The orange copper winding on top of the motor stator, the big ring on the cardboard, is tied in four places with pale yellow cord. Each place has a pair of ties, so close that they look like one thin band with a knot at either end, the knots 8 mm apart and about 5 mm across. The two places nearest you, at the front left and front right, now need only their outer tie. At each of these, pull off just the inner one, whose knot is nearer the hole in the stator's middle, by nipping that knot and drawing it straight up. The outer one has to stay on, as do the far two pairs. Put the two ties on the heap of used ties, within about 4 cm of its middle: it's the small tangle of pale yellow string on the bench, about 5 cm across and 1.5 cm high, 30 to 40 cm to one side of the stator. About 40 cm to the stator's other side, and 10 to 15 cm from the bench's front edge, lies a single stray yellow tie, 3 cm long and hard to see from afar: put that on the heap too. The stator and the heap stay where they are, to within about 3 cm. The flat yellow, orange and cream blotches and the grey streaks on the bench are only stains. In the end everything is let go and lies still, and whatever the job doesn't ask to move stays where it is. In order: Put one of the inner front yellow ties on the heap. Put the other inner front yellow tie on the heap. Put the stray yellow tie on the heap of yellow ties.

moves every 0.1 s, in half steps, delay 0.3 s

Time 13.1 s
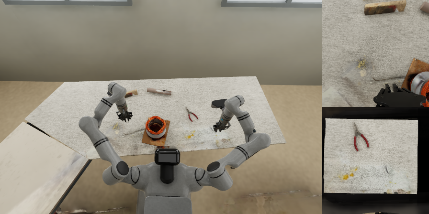C557 R598773383500600500599500515022e620709339 L451765397500600500596500527012e422696356

L625504474500470500500
L635504473499470498500
L621504474499474498500
L602504476500478500500
L577502482500482500500
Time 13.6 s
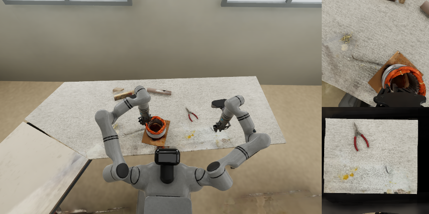C557 R598773383500600500599500515022e620709339 L483766390500600500582500557012e439696363

L563502485500488500500
L538502492498492501500e539508500
L522502496500496500500
L506502498
L503500497
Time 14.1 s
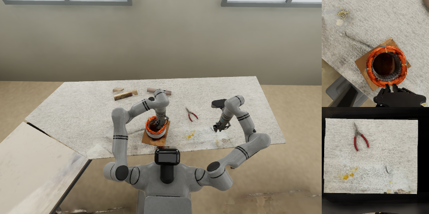C557 R598773383500600500599500515022e620709339 L506766386501600500570499571012e457695365

hold
hold
hold
hold
hold
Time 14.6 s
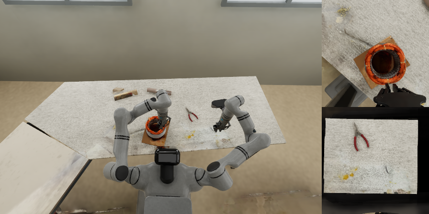C557 R598773383500600500599500515022e620709339 L506766385500600500569500572012e459696365

hold
L493510509
L486518514
L484520515
L489512511
L492512507
L496514506
L495514504
L498514501
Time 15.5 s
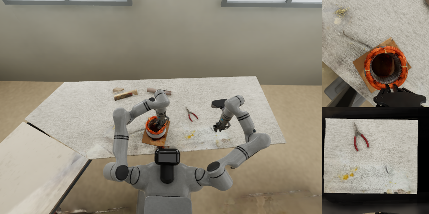C557 R598773383500600500599500515022e620709339 L504770388500600500569500572012e458698366

L498516501
L498516501
L498510501
L499506503
hold
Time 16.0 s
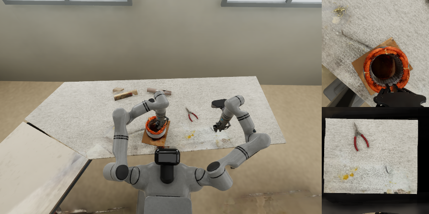C557 R598773383500600500599500515022e620709339 L504773388500600500569499572012e457700366

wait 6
L498500501
L496500501
hold
hold
hold
hold
L498502501
L499506498
L499506498498500501488
L500504500498500501488
hold
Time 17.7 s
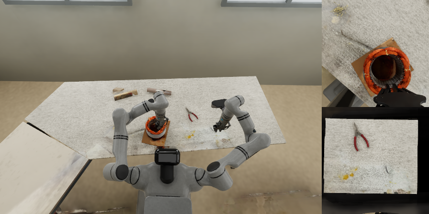C557 R598773383500600500599500515022e620709339 L503774388500600501569499572011e456700367

hold
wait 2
L500496500
L500492500
L500480500
L500470500
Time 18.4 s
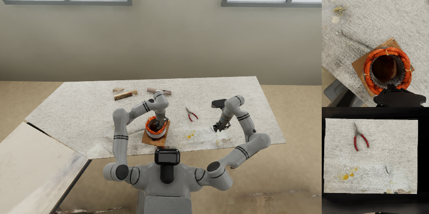C557 R598773383500600500599500515022e620709339 L503775388500600500569500572003e457700367

L503462490
L506466481
L503470473
L498474471
L493482477
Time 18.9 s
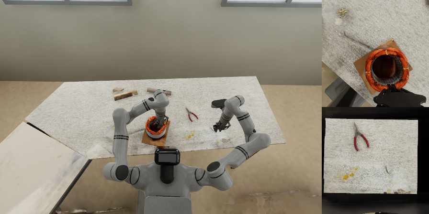C557 R598773383500600500599500515022e620709339 L503769387500600500569501572003e457698366

L492488486
L493492488
L497494493
L499496496
hold
